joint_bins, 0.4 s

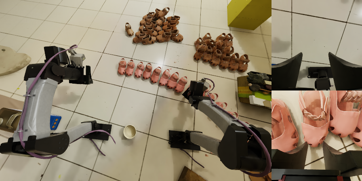R joints 1 84 35 -7 24 31, 305 -358 30, 52 -41 -75, -62 -79 0, 38. L joints 10 78 82 -68 5 9, 278 350 228, 45 0 -89, -1 -100 0, 68. Camera 57 4 728, 34 7 -94, 9 -100 -4

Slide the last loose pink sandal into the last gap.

128 127 128 127 128 128 112 128 128 128 128 128 128 202
